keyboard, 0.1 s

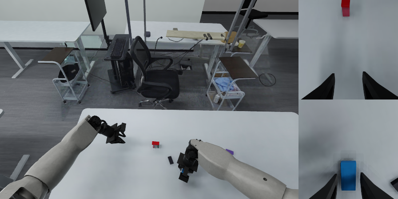R 199 865 274, -7 98 -16, -90 1 43, 33. L -146 782 417, 64 77 -1, -1 0 -100, 38. Base. Camera 887, 0 73 68, 100 0 0

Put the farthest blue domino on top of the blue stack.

R> d1 s1 z2
